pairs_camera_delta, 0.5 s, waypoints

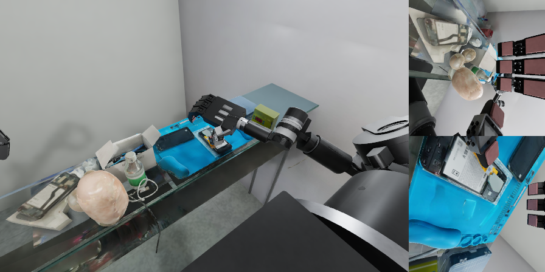R 23 -19 842, -81 49 32, -10 -66 74, 100, tips -31 88 164, 22 193 214, 18 219 189, 19 239 159. L -457 49 416, 98 -12 -15, -8 44 -89, 40, tips -21 -99 156, -32 -139 155, -37 -159 131, -36 -177 103. Base. Head -36 41. Camera 595, 0 -75 -66

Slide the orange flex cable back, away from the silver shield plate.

R: position x=-1 y=+11 z=+8 grip=-1 thumb thumb_x=+0 thumb_y=+0 thumb_z=+0 index index_x=+0 index_y=+0 index_z=+0 middle middle_x=+0 middle_y=+0 middle_z=+0 ring ring_x=+0 ring_y=+0 ring_z=+0 | L: position x=+0 y=+0 z=+0 grip=-1 thumb thumb_x=+1 thumb_y=+0 thumb_z=+0 index index_x=+0 index_y=+0 index_z=+0 middle middle_x=+0 middle_y=-1 middle_z=+1 ring ring_x=+0 ring_y=+0 ring_z=+0 | base forward=+0 left=+0 turn_left=+0.0 | head pan=-0.1 tilt=+0.0
